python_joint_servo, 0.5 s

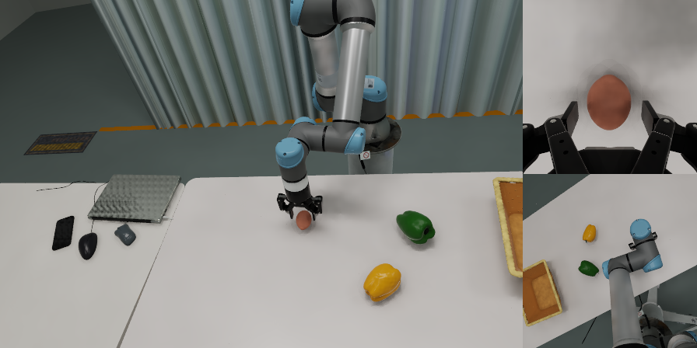R joints 110 -105 -118 -47 90 175, 514 44 44, 0 0 -100, -42 91 0, 72. Camera 1063 597 1039, -44 -56 -70, -63 75 -20
arm.servo_j([1.916, -1.838, -2.052, -0.827, 1.576, 3.051])
arm.gripper.move(0.072)

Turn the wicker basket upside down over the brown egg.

arm.servo_j([2.044, -1.648, -1.975, -1.088, 1.663, 3.180])
arm.gripper.move(0.058)
